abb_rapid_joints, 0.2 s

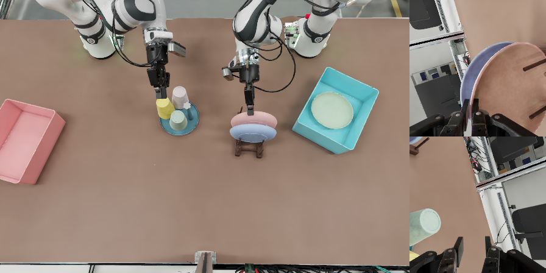R joints 20 -8 34 -146 -103 137 65, 422 -153 252, 90 7 -43, 44 -26 86, 32. L joints -22 7 -33 -142 108 123 -40, 461 182 193, 92 6 -39, -39 26 -88, 5. Camera 866 22 1032, -34 -2 -94, -1 100 -2
T_ROB_R: MoveAbsJ [20.1,-7.6,34.1,-145.7,-103.1,137.3,65.4], vmax, fine, tool0;
T_ROB_R: g_MoveTo 31.7;
T_ROB_L: MoveAbsJ [-21.6,7.5,-33.2,-142.1,107.7,122.8,-39.7], vmax, fine, tool0;
T_ROB_L: g_MoveTo 5.5;

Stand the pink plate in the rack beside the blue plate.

T_ROB_R: g_MoveTo 31.6;
T_ROB_L: MoveAbsJ [-21.6,6.9,-33.3,-142.6,107.6,122.5,-39.8], vmax, fine, tool0;
T_ROB_L: g_MoveTo 0.1;
